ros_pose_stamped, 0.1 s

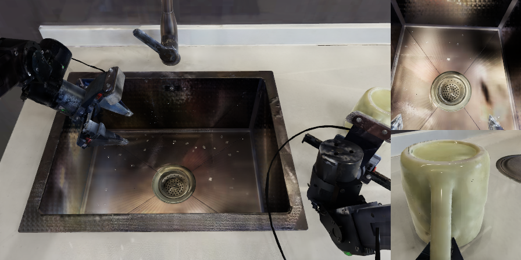R 419 -366 246, 74 -63 -23, -65 -76 0, 12. L 476 98 236, -4 -75 -66, -100 0 6, 70. Camera 74 -37 756, 60 -2 -80, -3 -100 0
right_pose: {position: {x: 0.4190, y: -0.3655, z: 0.2461}, orientation: {x: 0.734, y: -0.273, z: 0.584, w: 0.215}}
right_gripper: {position: 0.0118}
left_pose: {position: {x: 0.4757, y: 0.0982, z: 0.2364}, orientation: {x: 0.652, y: -0.636, z: 0.274, w: 0.310}}
left_gripper: {position: 0.0700}

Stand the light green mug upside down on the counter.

right_pose: {position: {x: 0.4181, y: -0.3667, z: 0.2436}, orientation: {x: 0.734, y: -0.273, z: 0.583, w: 0.218}}
right_gripper: {position: 0.0000}
left_pose: {position: {x: 0.4758, y: 0.0982, z: 0.2361}, orientation: {x: 0.652, y: -0.636, z: 0.274, w: 0.310}}
left_gripper: {position: 0.0699}
